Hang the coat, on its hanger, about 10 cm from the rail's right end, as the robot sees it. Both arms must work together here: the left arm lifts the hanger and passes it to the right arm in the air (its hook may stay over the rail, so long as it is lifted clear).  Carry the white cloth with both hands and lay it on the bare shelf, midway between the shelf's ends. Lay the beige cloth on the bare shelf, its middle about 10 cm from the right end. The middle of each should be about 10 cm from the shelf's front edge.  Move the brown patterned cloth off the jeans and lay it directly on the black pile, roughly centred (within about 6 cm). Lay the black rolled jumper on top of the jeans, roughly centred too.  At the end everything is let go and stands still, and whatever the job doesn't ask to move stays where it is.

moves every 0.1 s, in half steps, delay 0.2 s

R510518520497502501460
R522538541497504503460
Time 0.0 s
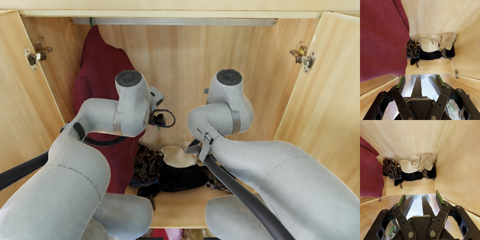C535 R533631418500588547600499501091e555584270 L467631416501588548600499501091e447587267

R532554561494506504460
R541566575494506506460
R545570580492506504460
R547568581492506504469
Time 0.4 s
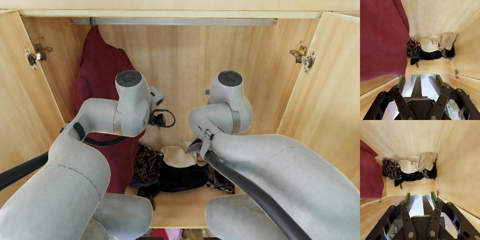C535 R535637423499589545600502499057e554579275 L467631416501588548600499501091e447587267

R547566581493504502479
R546562583493504502489
R546558585493504502500
R547556587494504504500
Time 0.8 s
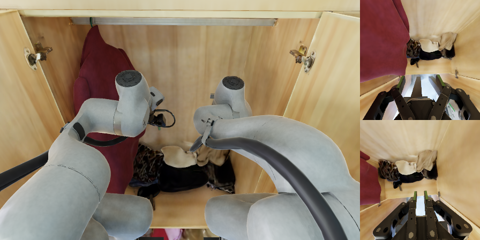C535 R541648432498591542600505495025e552570289 L467631416501588548600499501091e447587267

R547558587494504504500
R545558587494504504500
R543560586492504504500
R541562587492504504500
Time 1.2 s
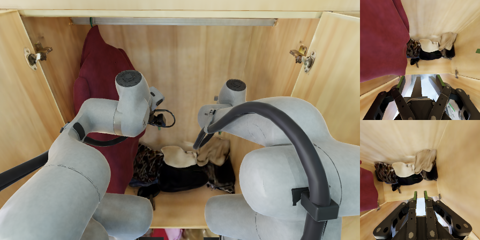C535 R547658443497592538599507491025e552563307 L467631416501588548600499501091e447587267

R538562588494504506500
R538564588494504506500
R536566588494506506500
R534568587494506506500
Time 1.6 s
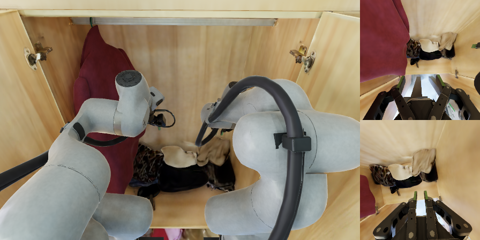C535 R551666452496594535599509488025e552560322 L467631416501588548600499501091e447587267

R528570587496506505500
R525570588496506505500
R524570586497506503500
R520572585497506503500
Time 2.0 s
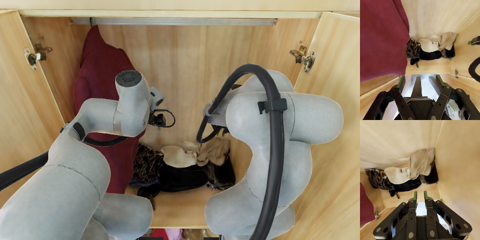C535 R556677462495595531598511483025e552560339 L467631416501588548600499501091e447587267

R520574585497506501500
R519574584498506499500
R515576583498508499500
R513578582498510499500
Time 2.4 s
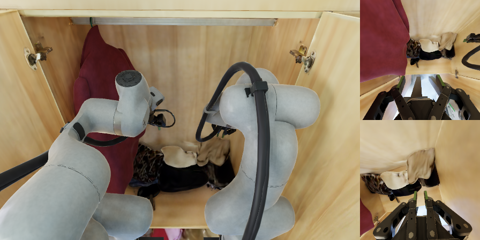C535 R558688471495596528597511479025e552564356 L467631416501588548600499501091e447587267

R511580582500512500500
R507580580500514500500
R503582579500514500500
R501580578498514499500
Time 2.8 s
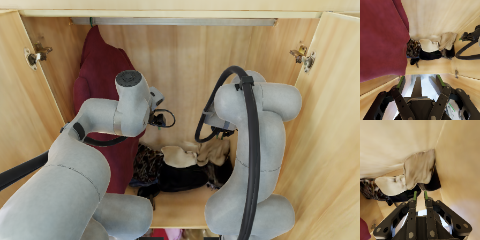C535 R560699480497597526596510475025e551571370 L467631416501588548600499501091e447587267

R500582578498516499500
R502582577498516499500
R503584575498516499500
R503588566500514500500
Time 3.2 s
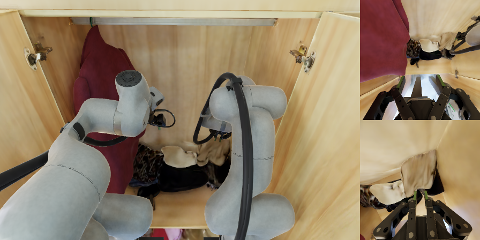C535 R560712488498597523595509469025e550579382 L467631416501588548600499501091e447587267

R504590558502512501500
R505588550502510501500
R501566540502506501500
R499554534504506501500
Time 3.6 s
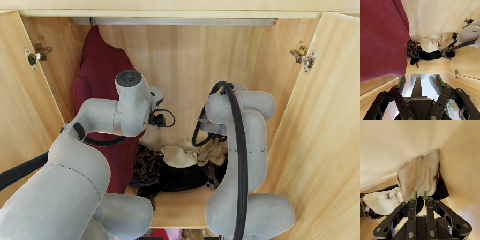C535 R560725494500598522593508465025e549589392 L467631416501588548600499501091e447587267

R499544527504504501500
R497538522506504502500
R498534518506504502500
R499528516506504502500
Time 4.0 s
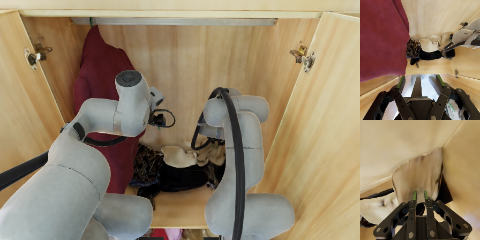C535 R560734497501598521593507464025e548596397 L467631416501588548600499501091e447587267

R499522515503504503500
R499518515503504503500
R499522515503504503500
R500526513503504503500
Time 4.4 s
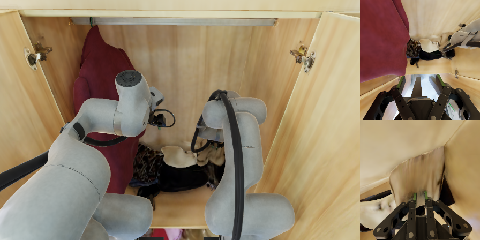C535 R560737497501598522593507464025e548598398 L467631416501588548600499501091e447587267

R501530511503504503500
R501528511
R501528509
R501526509
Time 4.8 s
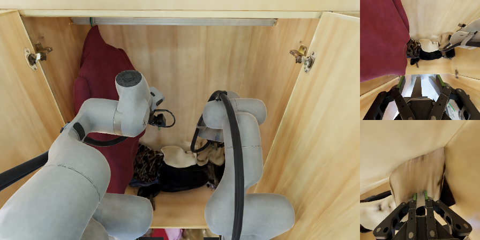C535 R560738498501598522593507464025e548599399 L467631416501588548600499501091e447587267

R499526508
R499526508
R499526508
R499526508
R499526508
R499526508503504503475
R499526508503504503475
R499526508501504503478
R499530504501504503488
R501528503501504503491
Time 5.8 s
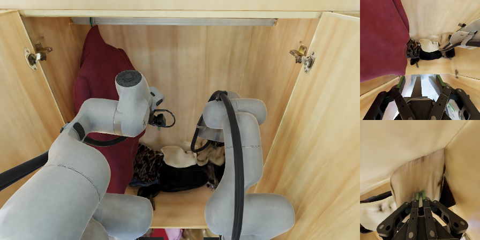C535 R560737499501597523593508464009e548599399 L467631416501588548600499501091e447587267

R501526503501504503491
R501526503501504503491
R501526503
R501526503
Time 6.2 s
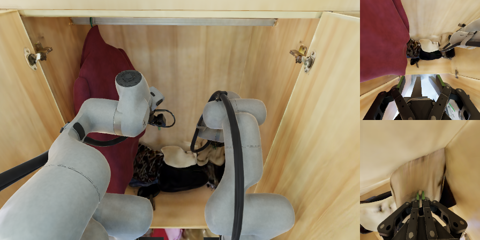C535 R560738499500597523593508464009e548599399 L467631416501588548600499501091e447587267

R501526503
R501526503
R501526503
R501524503
R501524503
R501526503
R501526503
R501524503
R501524503
R501524503
R502498501
R500470500
R501444498
R502418494
R501396492
R501380490
R501376477
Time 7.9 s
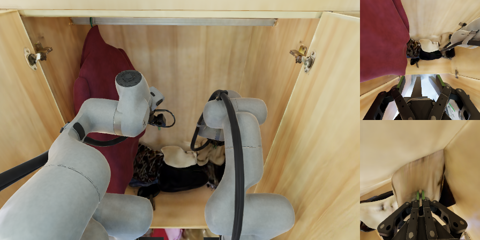C535 R560733499500597522593509463009e548596397 L467631416501588548600499501091e447587267

R504374468
R507392439499502497491
R509412410
R505434390493502496491
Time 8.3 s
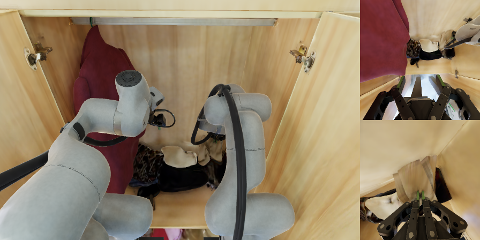C535 R560719497500597523593509463009e548587390 L467631416501588548600499501091e447587267

R503456377491502497491
R500468374492502497491
R502476372492502497491
R504474400
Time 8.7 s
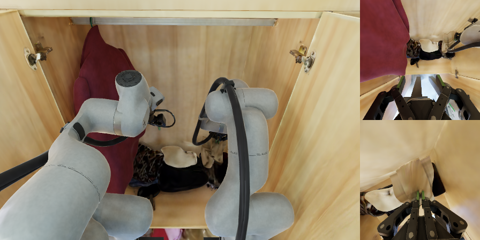C535 R561716485501598519593506463009e548581384 L467631416501588548600499501091e447587267

R504474404499502496491
R502474404
R501476395501502496491
R501476414
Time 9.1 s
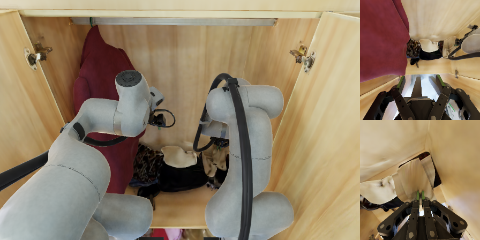C535 R561717472503599515593503463009e548576378 L467631416501588548600499501091e447587267

R500474410501502498491
R501474408501502498491
R502476398501502498491
R500476416
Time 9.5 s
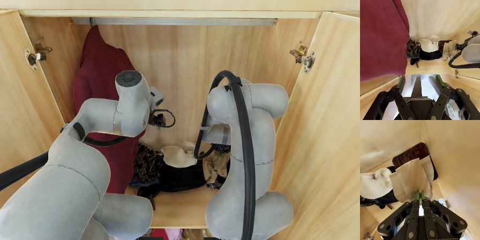C535 R562718460504599513593501463009e548572373 L467631416501588548600499501091e447587267

R499476413503502499491
R500476410501502498491
R499478401
R497476419
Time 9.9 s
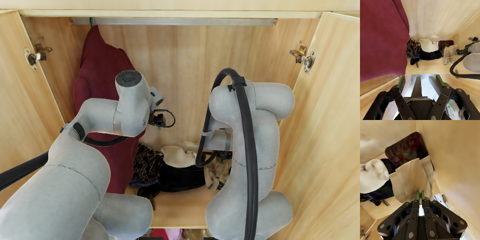C535 R563719448506599510593498463009e548569367 L467631416501588548600499501091e447587267

R495484418502504501491
R497490413500504500491
R498500405
R495496425502502501491
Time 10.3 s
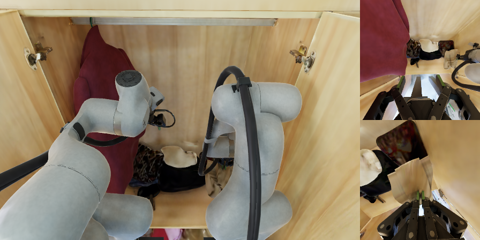C535 R564720436508599508592495462009e549567363 L467631416501588548600499501091e447587267

R495510433
R494526441504502501491
R497542438
R499536453
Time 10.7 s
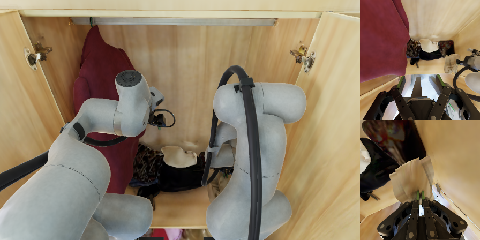C535 R564724425509599506592494462009e549566362 L467631416501588548600499501091e447587267

R502552467
R504566482
R506582489
R507568492
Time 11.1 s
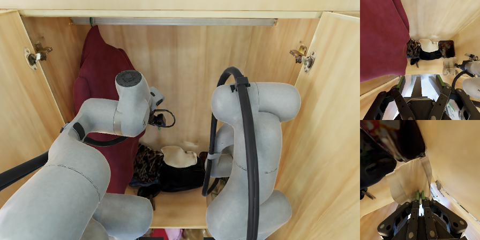C535 R564731419509599506593494463009e549569367 L467631416501588548600499501091e447587267

R507576498
R506580508
R506586515
R506574515
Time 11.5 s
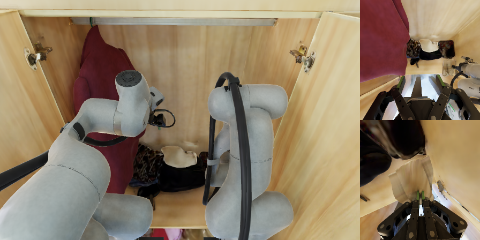C535 R564742415509599506593494463009e548577379 L467631416501588548600499501091e447587267

R506568515
R506558515
R503550516504506501491
R504542514504506501491
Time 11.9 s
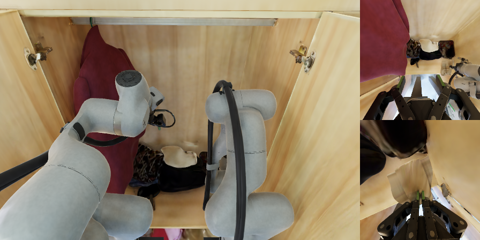C535 R565754415509599505593494463009e548588390 L467631416501588548600499501091e447587267

R504532514504504501491
R503526509
R501522511
R500522513504504501491
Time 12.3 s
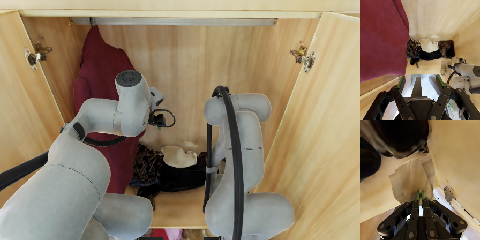C535 R566759415509599505593493463009e548593394 L467631416501588548600499501091e447587267

R500524513504504501491
R499528515504504501491
R499526515
R499524516
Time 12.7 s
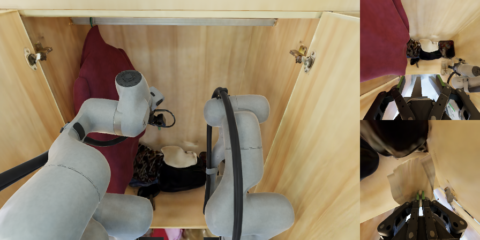C535 R566760415509599506593493463009e548594396 L467631416501588548600499501091e447587267

R499522516
R496522518
R496522518
R496520518
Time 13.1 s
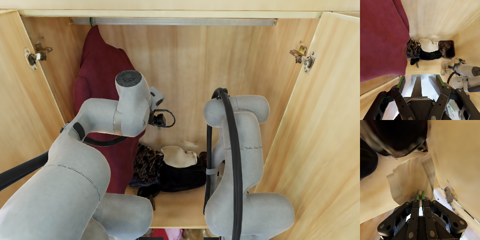C535 R566760415509599506593493463009e548595396 L467631416501588548600499501091e447587267

R496520518
R496520520
R496520520
R496520520
R496520520
R496520518504504501523 L500500500500500500460
R496518518504504501523 L500500500500500500460
R494518517504504501523 L500500500500500500460
R497514516504504501513 L500500500500500500463
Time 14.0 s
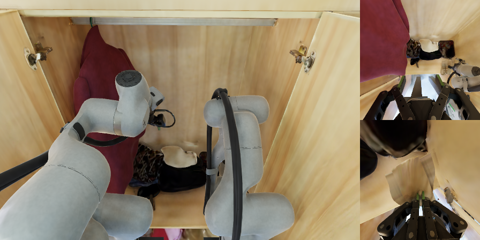C535 R566761415509599506593493463019e548596397 L467631416501588548600499501079e447587267

R497510514 L500500500500500500472
R498508512 L500500500500500500482
R499508510 L500500500500500500491
R501506509
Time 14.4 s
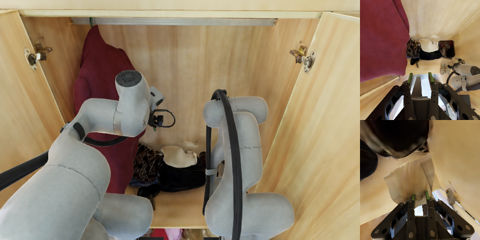C535 R566762416509599506592494463033e548597397 L467631416501588548600499501042e447587267

R501506509
R501506509
R501506509
R499506508
R499506508
R499506508
R499506508
R500506506
R497476508
R494450506
R491430508
R491430501
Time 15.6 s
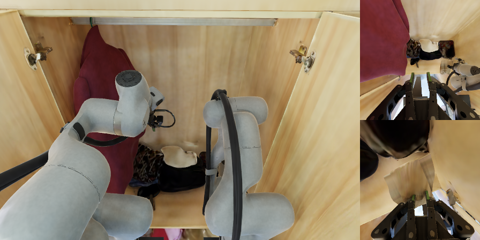C535 R566762417509599507592494462032e548596397 L467631416501588548600499501041e447587267

R490424491
R491424482
R492426480
R494430479
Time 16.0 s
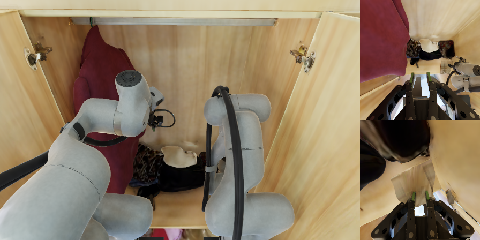C535 R564756420509599509592495462032e548591393 L467631416501588548600499501041e447587267

R497438478
R499444478
R499448477
R499450478
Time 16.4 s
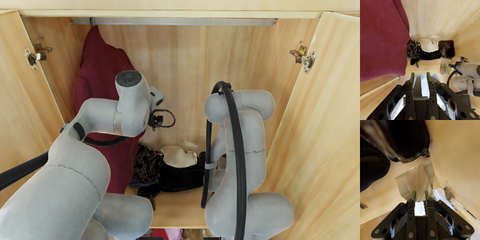C535 R563750420509599509592495461032e548585388 L467631416501588548600499501041e447587267

R499452478
R499456478
R501462479
R501468479
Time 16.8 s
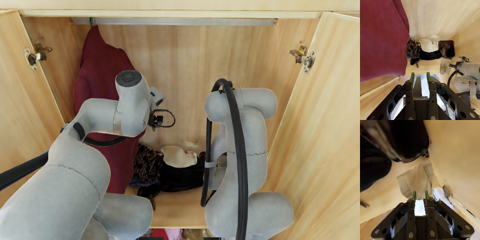C535 R563747420509599508592495461032e547582385 L467631416501588548600499501041e447587267

R502472480
R502474480
R502474480
R501474485
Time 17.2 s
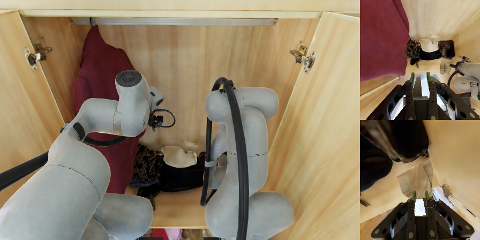C535 R563746419509599508592495461032e547581384 L467631416501588548600499501041e447587267

R500478494
R500484500
R501492503
hold
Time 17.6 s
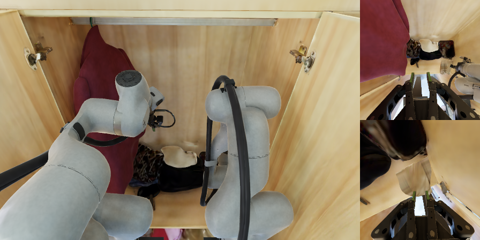C535 R563743417509599507592495461032e547578381 L467631416501588548600499501041e447587267

R501504503
R501506503
R501506503
R501506503
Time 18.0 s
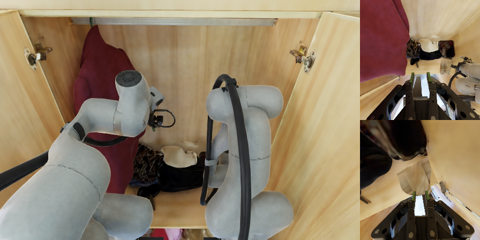C535 R563742417509599507592495461032e547577380 L467631416501588548600499501041e447587267

R501506503
R501506503
R501506503
R501506503
R501506503
R501506503
R501504504
R500502506
R500502506
hold
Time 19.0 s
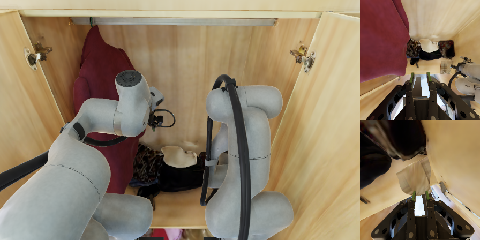C535 R563743417509599507592494461032e547578380 L467631416501588548600499501041e447587267

hold
hold
hold
hold
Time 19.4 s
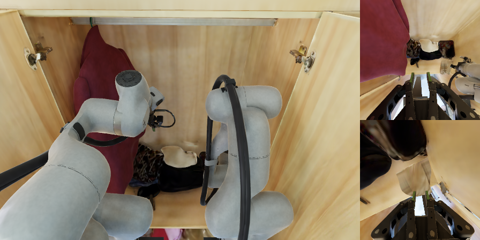C535 R564743417509599507592494461032e547578381 L467631416501588548600499501041e447587267

R497496503e503498497
R493488515506506502500e503492491
R487474534509514503500e504486482
R479456556517522506500e504476470
R470434577522530509500e507466454
R460410594529540514500e508454437
R454388607534548518500e509446421
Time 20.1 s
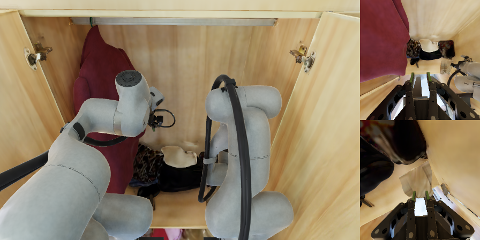C535 R562740424509599512589497454032e547577379 L467631416501588548600499501041e447587267

R449364616537556523500e512440407
R448342620539562528500e514438395
R441322622541566535500e514438382
R436300616543568542500e513440372
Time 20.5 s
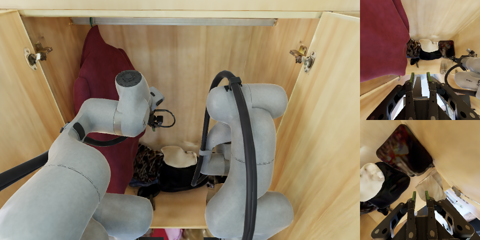C535 R555722445505595531571518432032e547570369 L467631416501588548600499501041e447587267

R431282608543570548500e512444363
R430264597543572554500e511450352
R432248583543570563500e511456346
R430234565541568568500e511464339
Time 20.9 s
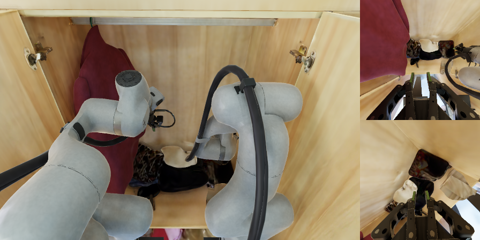C535 R547696462500586551543546422032e548564356 L467631416501588548600499501041e447587267

R447306533527548553500e510476375
R444300517525544557500e510484373
R444284509527546566500e510492368
R438248503533550578500e510500356
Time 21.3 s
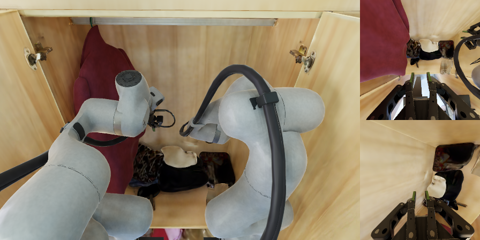C535 R538662473494572569505569428032e549560338 L467631416501588548600499501041e447587267

R431220486535546585500e510508341
R449296475523532564500e510510375
R449300456520526566500e508516374
R451296444520526574500e507524376
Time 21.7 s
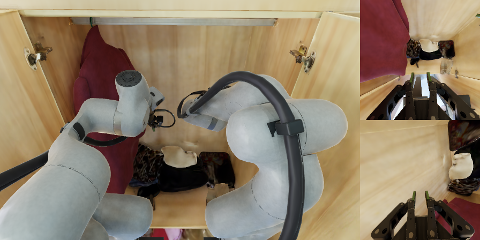C535 R528625476487554583463575446032e550560322 L467631416501588548600499501041e447587267

R444270429523526583500e506534367
R437256412524520588500e506542361
R440262394524514588500e505550363
R447280381520510587500e504556368
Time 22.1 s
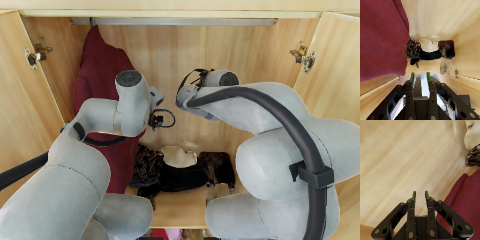C535 R520593469481535592431562462032e552563305 L467631416501588548600499501041e447587267

R449302376517504582500e502558379
R452326377513500576500e502560391
R457350381511498569500e500558405
R463374389509496562500e498554417
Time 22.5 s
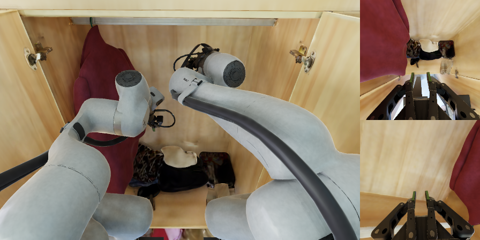C535 R512557451474511596409530472032e553570288 L467631416501588548600499501041e447587267

R470396400506494552500e498550430
R473418415503494543500e496544442
R480440432501494534500e495536456
R486462453498496525500e494526468
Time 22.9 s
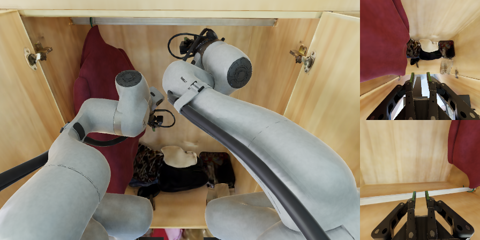C535 R507542438471499596405510471032e553576279 L467631416501588548600499501041e447587267

R492482472497496516500e494516481
R496492486496498511500
R498498493496498507500
R497498495
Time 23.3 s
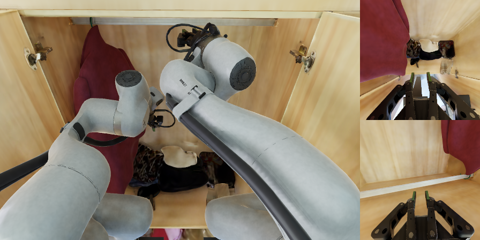C535 R506537433469495595405502469032e553579275 L467631416501588548600499501041e447587267

R497498495
R497496495
R497496495
R499496496
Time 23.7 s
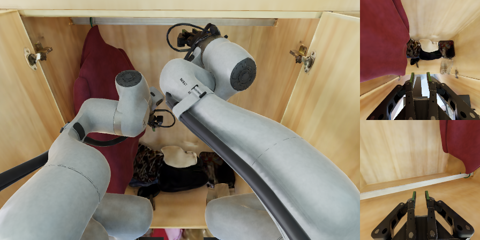C535 R506538433469496595405501469032e553579275 L467631416501588548600499501041e447587267

hold
hold
hold
hold
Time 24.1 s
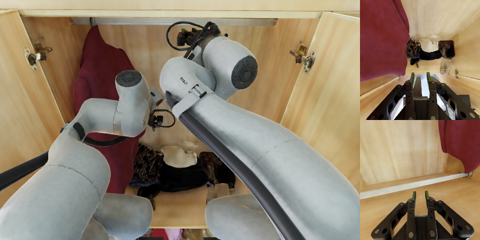C535 R505537432469496595405501469032e553580275 L467631416501588548600499501041e447587267

hold
hold
hold
L502498501e500500500
